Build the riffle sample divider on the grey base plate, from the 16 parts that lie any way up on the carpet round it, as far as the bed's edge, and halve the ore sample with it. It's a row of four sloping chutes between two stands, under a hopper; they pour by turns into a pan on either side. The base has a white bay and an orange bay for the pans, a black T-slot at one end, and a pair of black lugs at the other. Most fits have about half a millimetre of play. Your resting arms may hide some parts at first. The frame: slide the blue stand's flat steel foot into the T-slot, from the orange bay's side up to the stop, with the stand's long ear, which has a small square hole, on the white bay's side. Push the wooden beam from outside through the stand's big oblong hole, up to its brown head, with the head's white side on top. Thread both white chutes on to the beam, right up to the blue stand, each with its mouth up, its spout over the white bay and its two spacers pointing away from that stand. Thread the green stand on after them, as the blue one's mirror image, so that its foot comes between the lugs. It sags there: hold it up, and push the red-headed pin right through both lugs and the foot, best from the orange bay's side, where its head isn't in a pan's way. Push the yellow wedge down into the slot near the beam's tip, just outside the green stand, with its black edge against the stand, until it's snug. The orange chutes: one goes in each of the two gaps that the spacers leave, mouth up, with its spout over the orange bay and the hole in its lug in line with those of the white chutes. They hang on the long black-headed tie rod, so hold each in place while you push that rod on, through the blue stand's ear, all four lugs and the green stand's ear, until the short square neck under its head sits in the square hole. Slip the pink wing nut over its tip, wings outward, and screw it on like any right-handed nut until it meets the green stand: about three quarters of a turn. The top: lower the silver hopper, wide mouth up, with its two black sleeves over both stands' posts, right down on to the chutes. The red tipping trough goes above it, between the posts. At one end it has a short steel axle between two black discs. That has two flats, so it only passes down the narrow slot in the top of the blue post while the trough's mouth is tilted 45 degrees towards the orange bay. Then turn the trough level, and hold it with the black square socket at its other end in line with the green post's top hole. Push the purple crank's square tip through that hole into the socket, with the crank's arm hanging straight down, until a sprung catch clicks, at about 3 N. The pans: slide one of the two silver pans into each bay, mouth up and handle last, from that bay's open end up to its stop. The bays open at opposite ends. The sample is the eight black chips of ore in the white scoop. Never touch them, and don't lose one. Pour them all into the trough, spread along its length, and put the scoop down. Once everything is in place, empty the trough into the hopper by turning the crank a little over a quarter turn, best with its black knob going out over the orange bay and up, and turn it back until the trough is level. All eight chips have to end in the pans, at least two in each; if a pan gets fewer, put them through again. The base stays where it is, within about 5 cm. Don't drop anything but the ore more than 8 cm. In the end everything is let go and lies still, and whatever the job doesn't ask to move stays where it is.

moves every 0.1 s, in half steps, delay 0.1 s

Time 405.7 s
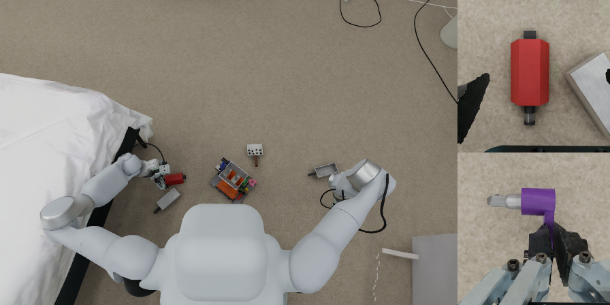C570 R640863304525595481440500420008e608703300 L425847342542591506516500401101e366724271

R503496500
R503496500
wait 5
R485456493500502503493
R468412486500504503493
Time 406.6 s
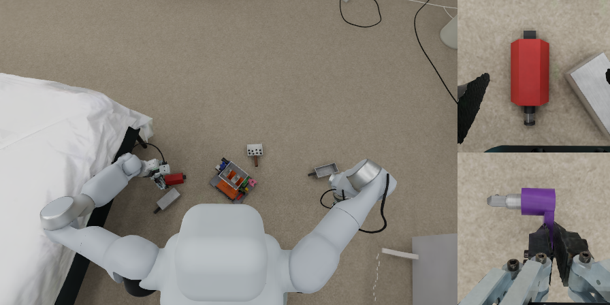C570 R640859303525595481440499420008e609700299 L425847342542591506516500401101e366724271

R444432493498510510493
R422468494495514515493
R422484494497516514493
R448490500498510510493
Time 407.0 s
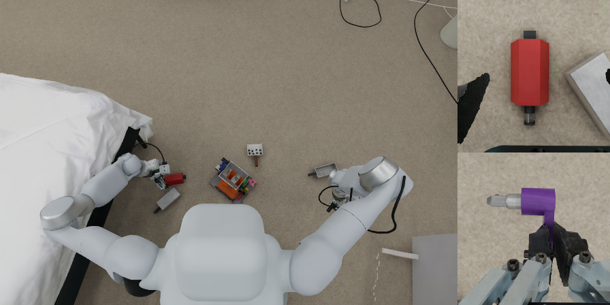C570 R628849301516596477433494426008e612689297 L425847342542591506516500401101e366724271

R446492499497510511493
R434490497495516513493
R421488501497518514493
R446492501498510510493
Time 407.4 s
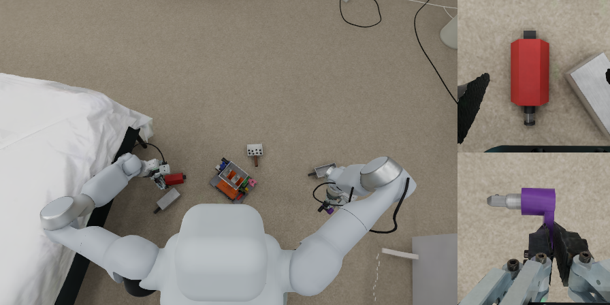C570 R616847300506596473427486433008e612688296 L425847342542591506516500401101e366724271

R445492500497510511493
R432490498495516513493
R422490499495516515493
R445492500497510511493
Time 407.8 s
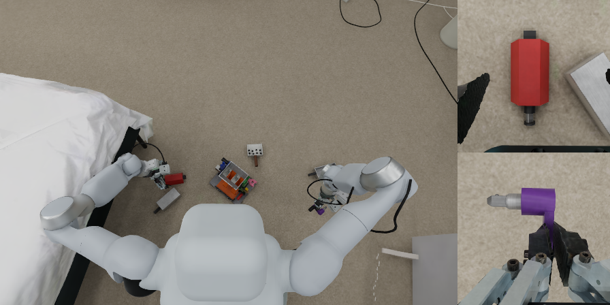C570 R603845300495595470422478441008e613687295 L425847342542591506516500401101e366724271

R446492499498512510493
R434490497497516514493
R424490498495516515493
R448494500498512510493e493498510
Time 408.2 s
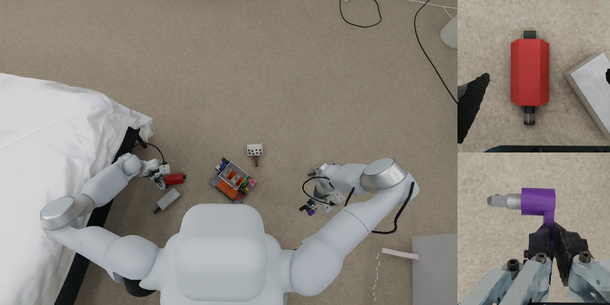C570 R592843300484594469419470450008e614687295 L425847342542591506516500401101e366724271

R445492494497512511493e491498511
R436490494495514513493
R425488497494514514493
R445492497496510510493
